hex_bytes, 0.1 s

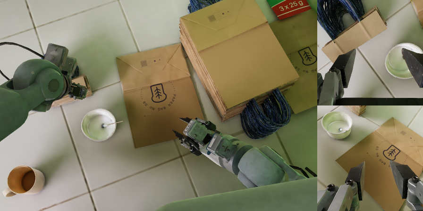R 55 1017 222, -56 68 48, 52 -16 84, 36. L -246 1013 324, -1 97 25, 97 7 -24, 64. Camera 1201, 0 96 26, 100 0 0

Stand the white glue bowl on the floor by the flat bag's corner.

84A7AC87D8677F5775A618167C682E8067D68DA5ED
